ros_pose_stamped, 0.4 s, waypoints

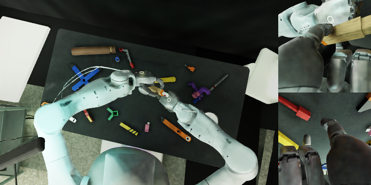R 412 -122 45, 8 6 -100, -78 -62 -10, 38, tips -51 -73 200, -48 -119 200, -27 -79 96, -7 -82 91, 12 -87 82. L 443 -76 213, -46 -62 -64, 89 -37 -28, 15, tips -46 84 191, -49 112 194, -26 78 96, -7 82 92, 11 86 82. Camera 381 10 1287, 4 1 -100, 16 -99 0
right_pose: {position: {x: 0.4119, y: -0.1216, z: 0.0451}, orientation: {x: -0.900, y: 0.433, z: -0.023, w: 0.044}}
right_gripper: {position: 0.0380}
right_thumb: {thumb_x: -0.0514, thumb_y: -0.0728, thumb_z: 0.1997}
right_index: {index_x: -0.0483, index_y: -0.1189, index_z: 0.1998}
right_middle: {middle_x: -0.0271, middle_y: -0.0787, middle_z: 0.0960}
right_ring: {ring_x: -0.0066, ring_y: -0.0816, ring_z: 0.0914}
right_little: {little_x: 0.0123, little_y: -0.0870, little_z: 0.0820}
left_pose: {position: {x: 0.4430, y: -0.0759, z: 0.2133}, orientation: {x: 0.718, y: 0.551, z: -0.409, w: 0.120}}
left_gripper: {position: 0.0154}
left_thumb: {thumb_x: -0.0459, thumb_y: 0.0835, thumb_z: 0.1915}
left_index: {index_x: -0.0493, index_y: 0.1115, index_z: 0.1940}
left_middle: {middle_x: -0.0263, middle_y: 0.0783, middle_z: 0.0965}
left_ring: {ring_x: -0.0070, ring_y: 0.0816, ring_z: 0.0917}
left_little: {little_x: 0.0113, little_y: 0.0862, little_z: 0.0822}

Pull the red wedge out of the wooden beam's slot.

right_pose: {position: {x: 0.3636, y: -0.0918, z: 0.0604}, orientation: {x: -0.807, y: 0.543, z: 0.043, w: 0.229}}
right_gripper: {position: 0.0417}
right_index: {index_x: -0.0486, index_y: -0.1199, index_z: 0.2000}
left_pose: {position: {x: 0.4429, y: -0.0758, z: 0.2131}, orientation: {x: 0.718, y: 0.551, z: -0.408, w: 0.120}}
left_gripper: {position: 0.0000}
left_thumb: {thumb_x: -0.0460, thumb_y: 0.0834, thumb_z: 0.1915}
left_index: {index_x: -0.0490, index_y: 0.1106, index_z: 0.1937}
